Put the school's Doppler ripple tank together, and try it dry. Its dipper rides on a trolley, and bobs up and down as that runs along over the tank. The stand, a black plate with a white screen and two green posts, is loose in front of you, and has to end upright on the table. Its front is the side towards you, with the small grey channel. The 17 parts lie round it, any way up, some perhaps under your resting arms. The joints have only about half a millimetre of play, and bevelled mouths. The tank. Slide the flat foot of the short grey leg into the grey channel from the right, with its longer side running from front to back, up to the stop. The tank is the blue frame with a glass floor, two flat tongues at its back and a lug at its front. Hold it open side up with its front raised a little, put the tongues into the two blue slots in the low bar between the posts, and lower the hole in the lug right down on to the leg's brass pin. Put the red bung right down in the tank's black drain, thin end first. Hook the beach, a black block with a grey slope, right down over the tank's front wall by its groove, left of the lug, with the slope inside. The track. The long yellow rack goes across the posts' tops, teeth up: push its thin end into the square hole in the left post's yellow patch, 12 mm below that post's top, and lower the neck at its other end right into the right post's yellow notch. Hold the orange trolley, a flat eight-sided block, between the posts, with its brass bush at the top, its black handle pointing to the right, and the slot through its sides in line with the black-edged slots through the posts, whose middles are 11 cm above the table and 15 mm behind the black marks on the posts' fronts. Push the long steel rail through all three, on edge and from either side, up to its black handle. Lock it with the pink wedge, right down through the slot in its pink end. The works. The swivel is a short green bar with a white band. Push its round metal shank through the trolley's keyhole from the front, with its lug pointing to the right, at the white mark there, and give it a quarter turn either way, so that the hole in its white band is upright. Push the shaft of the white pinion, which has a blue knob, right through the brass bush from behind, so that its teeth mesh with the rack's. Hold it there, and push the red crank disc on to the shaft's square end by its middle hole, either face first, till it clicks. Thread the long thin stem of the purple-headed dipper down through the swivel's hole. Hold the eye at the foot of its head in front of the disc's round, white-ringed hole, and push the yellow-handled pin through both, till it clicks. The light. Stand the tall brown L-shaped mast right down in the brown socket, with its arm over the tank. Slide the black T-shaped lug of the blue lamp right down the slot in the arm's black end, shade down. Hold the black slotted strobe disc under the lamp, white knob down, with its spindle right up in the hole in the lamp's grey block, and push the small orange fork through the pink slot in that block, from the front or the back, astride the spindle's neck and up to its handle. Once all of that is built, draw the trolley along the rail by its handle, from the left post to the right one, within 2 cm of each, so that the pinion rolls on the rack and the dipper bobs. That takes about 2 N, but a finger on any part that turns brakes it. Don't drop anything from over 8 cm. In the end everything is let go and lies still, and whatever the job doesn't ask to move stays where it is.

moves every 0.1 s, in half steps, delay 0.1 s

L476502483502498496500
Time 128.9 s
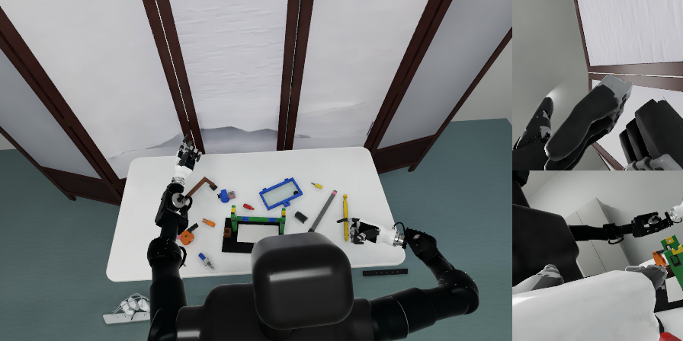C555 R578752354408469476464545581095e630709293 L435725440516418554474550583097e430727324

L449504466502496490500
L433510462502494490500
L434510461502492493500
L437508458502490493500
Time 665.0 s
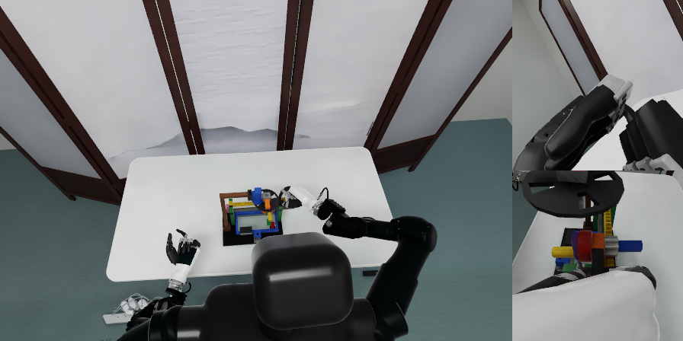C555 R521758388417556495491495600014e607694327 L425757356441466573557546568026e399732255

hold
hold
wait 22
R504500499
R507498499
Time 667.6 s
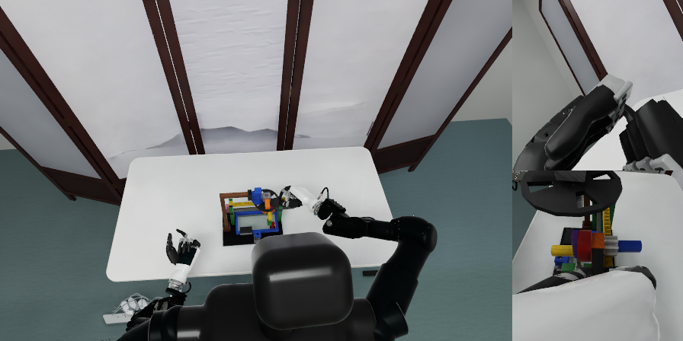C555 R522758389417556496492495600014e607694327 L425757356441466573557546568026e399732255

R509498498
R507498496
R505500496
R499500496
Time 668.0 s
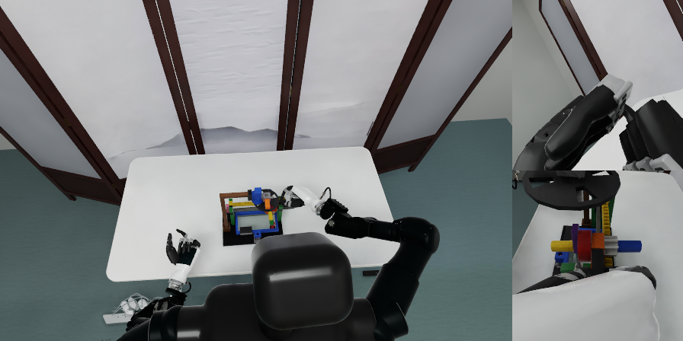C555 R524758389417556496492495600014e608694326 L425757356441466573557546568026e399732255

R496500495
R496500495
R496500495
R496498495
R496498495
R496500495
R495500497
R496500498
R497500497
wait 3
R499500498500500500517
R499500498500500500517
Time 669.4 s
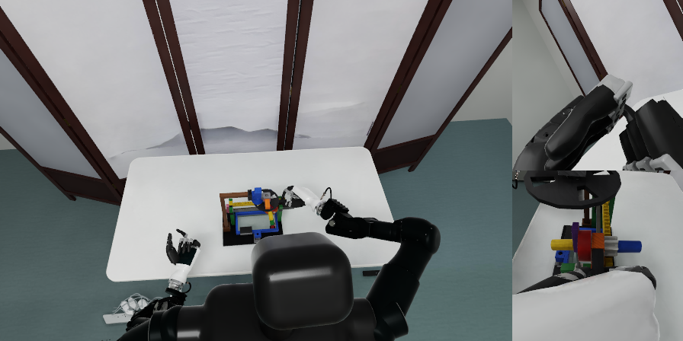C555 R524758389417556496492495600014e609694326 L425757356441466573557546568026e399732255

R499500498500498500508
hold
R503502503
hold
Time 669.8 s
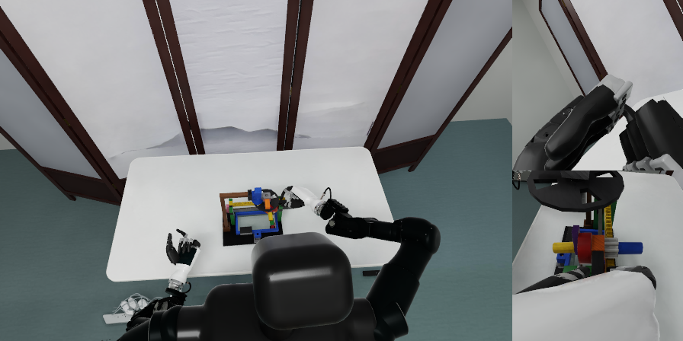C555 R524758388417556496491495599019e609694326 L425757356441466573557546568026e399732255

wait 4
R517490502
R531480503
R553464508
R565454507
R568460504
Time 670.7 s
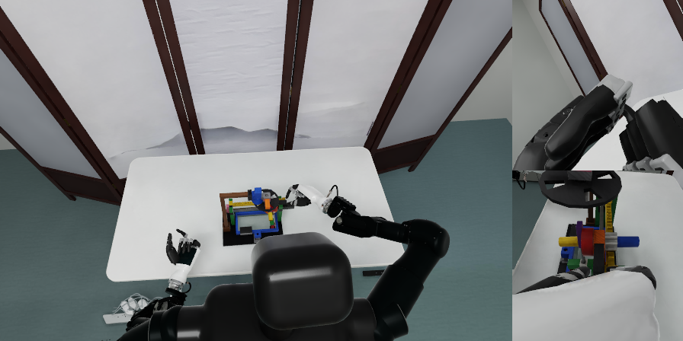C555 R531754388417556494490496599019e613691322 L425757356441466573557546568026e399732255

R560474500
R550484498
R530492499
R524492498
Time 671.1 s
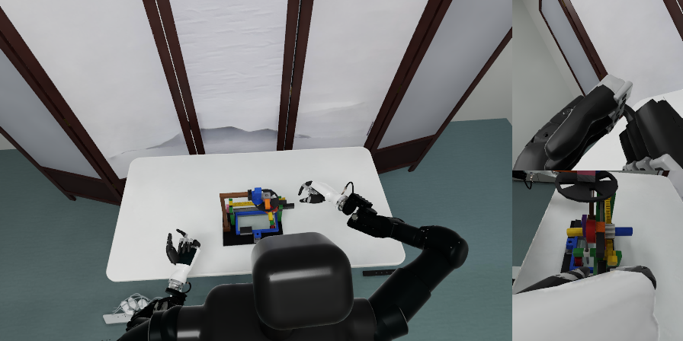C555 R541750388417556495491495599020e619687315 L425757356441466573557546568026e399732255

R523492494
R526492497
R520494499
R517496499
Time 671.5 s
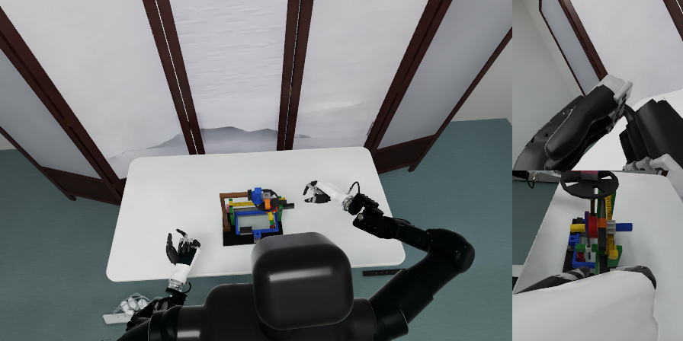C555 R545748387417556495491495599020e621686313 L425757356441466573557546568026e399732255

R516496500
R516496500
R516494500
R514494499
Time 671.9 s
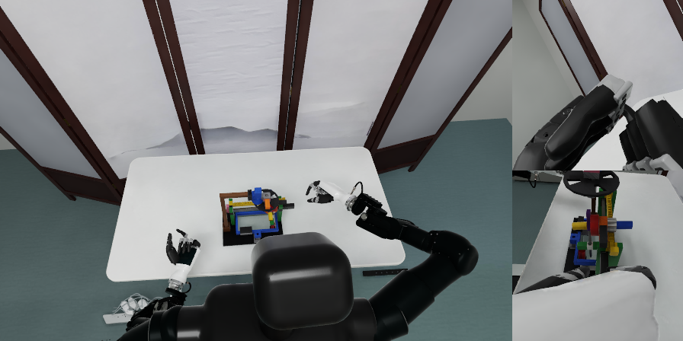C555 R547748387417556495491495599020e622686311 L425757356441466573557546568026e399732255

R510496500
R506498501
hold
hold
